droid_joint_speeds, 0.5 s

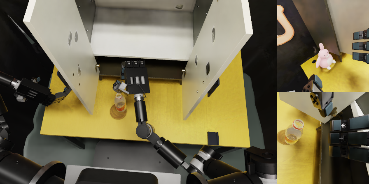R joints 118 -100 -124 -52 74 -42 -58, 465 87 302, 10 41 -91, -91 40 8, 17, tips -110 -70 127, -94 -93 123, -68 -107 122, -46 -127 115. L joints -85 -44 -144 93 -99 -135 -28, 429 438 307, 94 1 -34, 2 -100 2, 114, tips -112 41 144, -161 174 130, -137 197 129, -109 215 122. Camera -3 -41 1382, 35 3 -94, 8 -100 0

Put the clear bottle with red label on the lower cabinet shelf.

[-0.06, 0.00, -0.01, -0.10, 0.02, 0.04, -0.03, 0.43, -0.001, 0.023, 0.017, -0.060, -0.075, 0.026, -0.063, -0.084, 0.029, -0.057, -0.083, 0.029, 0.00, 0.00, 0.00, 0.00, 0.00, 0.00, 0.00, 0.00, 0.000, 0.000, 0.000, 0.000, 0.000, 0.000, 0.000, 0.000, 0.000, 0.000, 0.000, 0.000]
